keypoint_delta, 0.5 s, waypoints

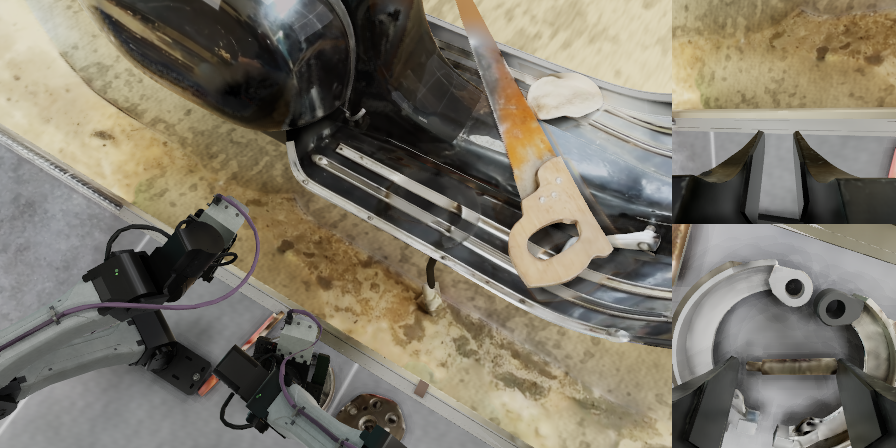R -83 1101 156, 14 86 48, 96 0 -27, 80. L -218 951 370, 25 64 73, 81 28 -52, 24. Camera 1336, 0 92 39, 100 0 0

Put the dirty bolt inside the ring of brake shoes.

R517447492490489508481505512 L501499501503502496496499501
